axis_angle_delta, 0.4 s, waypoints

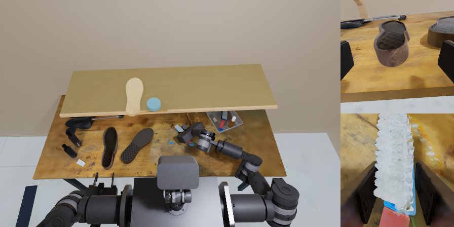R 510 -66 20, 46 36 -81, 63 -77 1, 32. L 225 380 46, 99 1 -13, 0 -100 -8, 81. Camera -117 23 1190, 55 -1 -83, -1 -100 0

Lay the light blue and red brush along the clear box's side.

right position: 5.7 -6.7 1.5; rotation: 0.02 -0.01 -1.00 17.7; gripper: 0.0
left position: 0.0 0.0 0.0; rotation: 0.69 0.64 -0.33 0.1; gripper: 8.2
